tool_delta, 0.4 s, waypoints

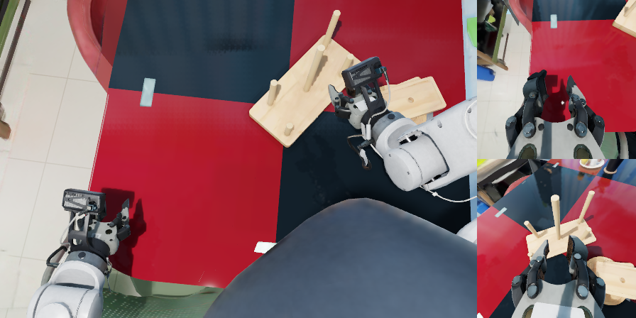R 212 815 388, -44 43 79, 88 3 47, 36. L -255 867 144, 10 57 82, 99 0 -12, 35. Camera 997, 0 96 27, 100 0 0

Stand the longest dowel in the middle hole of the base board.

done
